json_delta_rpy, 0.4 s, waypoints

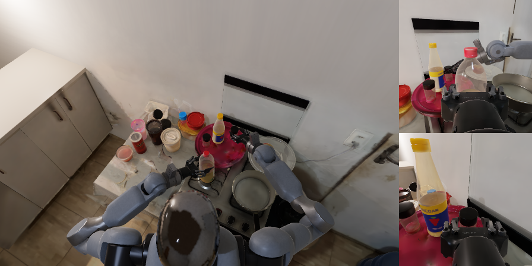R 700 -194 259, 81 39 -44, 43 -90 0, 59. L 445 -44 345, 55 -78 -30, -82 -58 0, 69. Camera -125 -38 1422, 57 3 -82, 3 -100 -2

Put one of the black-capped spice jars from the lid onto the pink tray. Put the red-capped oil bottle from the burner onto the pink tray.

{"right": {"position": {"x": -44.5, "y": -26.9, "z": 22.7}, "rotation": {"roll": 0.2, "pitch": -0.1, "yaw": 0.1}, "grip": 0.65}, "left": {"position": {"x": 33.0, "y": -15.3, "z": 52.3}, "rotation": {"roll": -1.0, "pitch": -1.1, "yaw": -0.2}, "grip": 0.28}}
